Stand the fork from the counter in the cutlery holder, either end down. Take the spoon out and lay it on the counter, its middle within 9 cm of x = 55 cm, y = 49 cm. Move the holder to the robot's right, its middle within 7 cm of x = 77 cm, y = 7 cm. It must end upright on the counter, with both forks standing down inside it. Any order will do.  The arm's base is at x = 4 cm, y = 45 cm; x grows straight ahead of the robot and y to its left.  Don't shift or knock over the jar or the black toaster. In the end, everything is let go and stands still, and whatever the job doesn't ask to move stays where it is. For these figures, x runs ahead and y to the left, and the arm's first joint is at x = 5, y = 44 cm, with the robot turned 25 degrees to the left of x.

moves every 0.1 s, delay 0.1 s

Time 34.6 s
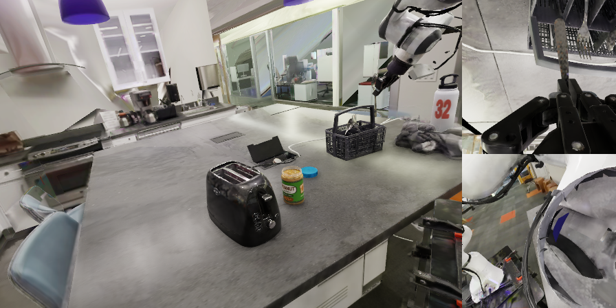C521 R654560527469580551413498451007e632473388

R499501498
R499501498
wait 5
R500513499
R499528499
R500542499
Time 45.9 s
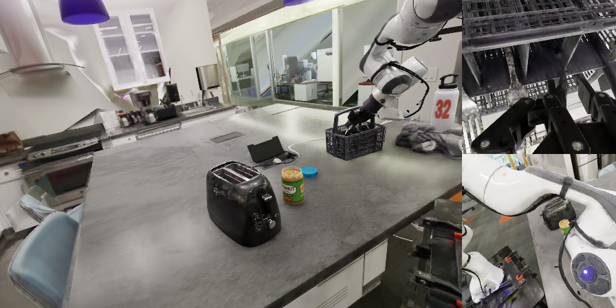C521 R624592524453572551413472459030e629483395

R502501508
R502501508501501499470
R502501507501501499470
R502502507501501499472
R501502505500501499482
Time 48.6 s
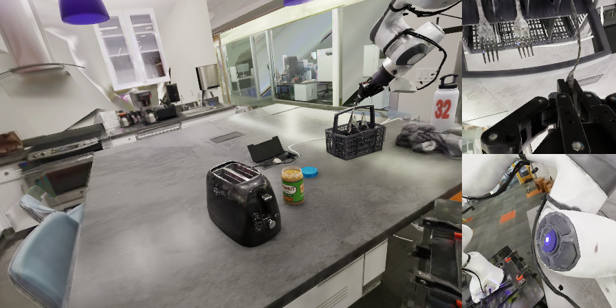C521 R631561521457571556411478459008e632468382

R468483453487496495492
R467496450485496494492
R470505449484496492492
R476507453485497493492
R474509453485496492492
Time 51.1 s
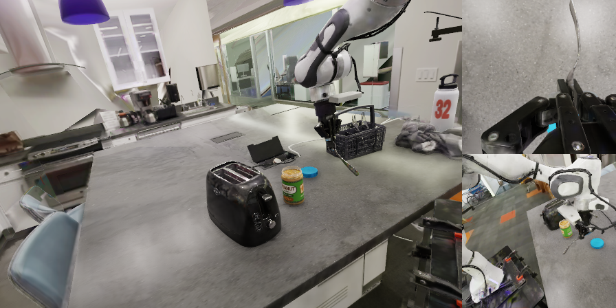C521 R583591466510597476416496445008e605473378

R487526479485498487492
R487528480485497486492
R490525482486498487492
R490528483486497487492
R490529484486497487492
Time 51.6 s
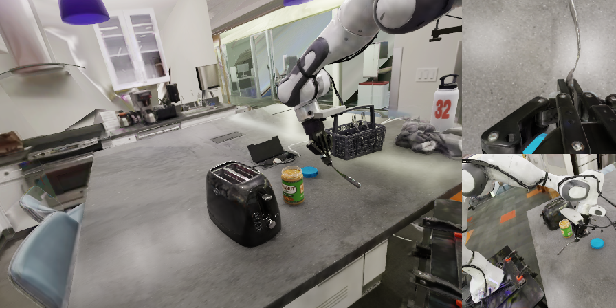C521 R577604458525589462419497442008e596486385

R491527485487498487492
R493525488490499489492
R496521492493500492492
R499515495495500494492
R501508495496501495492
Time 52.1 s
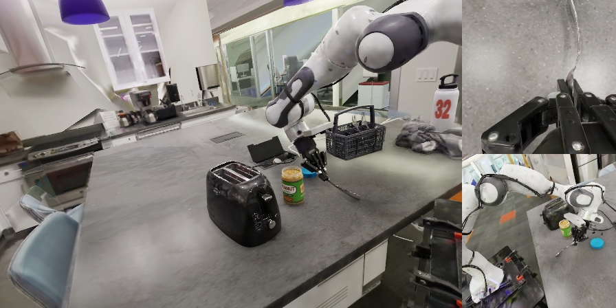C521 R572617453535581453421499439008e590501390

R502503495496501496492
R501503496497502496492
R501505495498502497492
R501506495498502497492
R501507494498502497492
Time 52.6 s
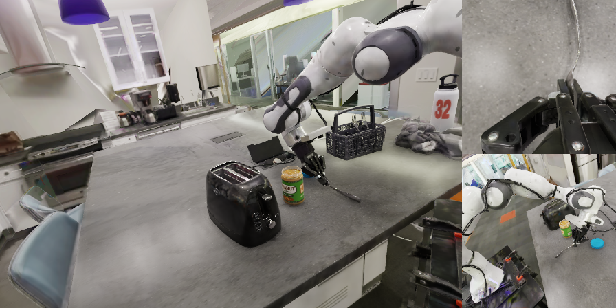C521 R571620453538579452422499438008e589506391

R501507494498502497492
R502505495498502498492
R503502495498502498492
R503499496498502498492
R503498496498503498492
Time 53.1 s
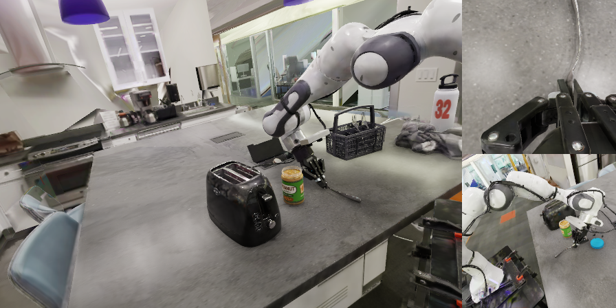C521 R571623452538579452422499437008e589509391

R503497496498503498540
R503497496498503498540
R503497497498502499540
R503495497499501499537
R502495499499501499528
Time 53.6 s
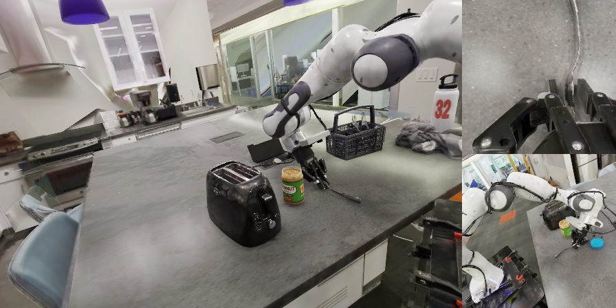C521 R571623452538578450421500439031e589510392

R501495499500500499519
R500496499500500500511
R500497499
R500498499
R501498499
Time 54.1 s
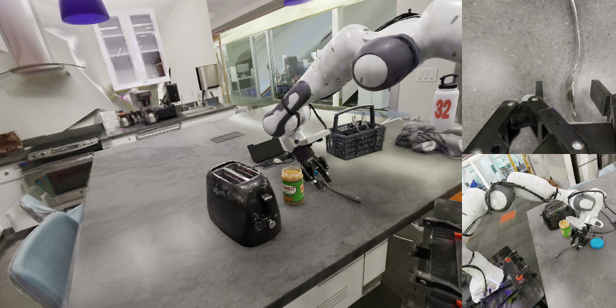C521 R571622452539577450421500439055e589510392

R501498499
R501498499
R500498498
R500498498
R501499498
R501499498
R501500498
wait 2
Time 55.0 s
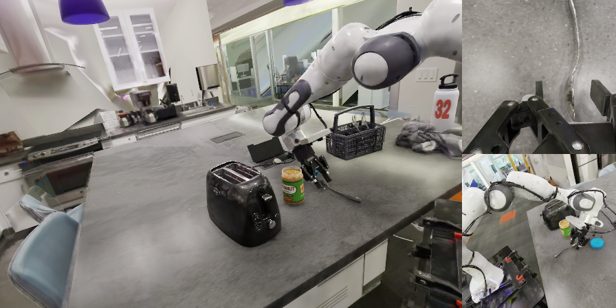C521 R572622451538577449420500439055e589509392

hold
hold
hold
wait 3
R500477501
R500453501
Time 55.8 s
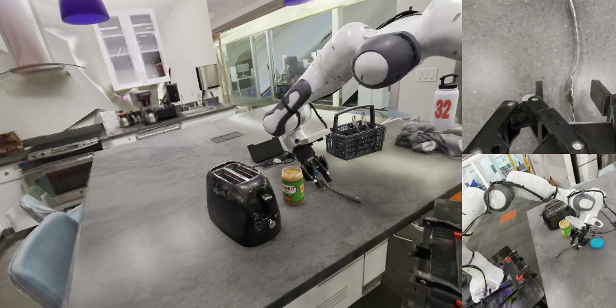C521 R572622451538577450420500439055e590507392

R500431500
R500417497
R501436494
R503461493
R504486492
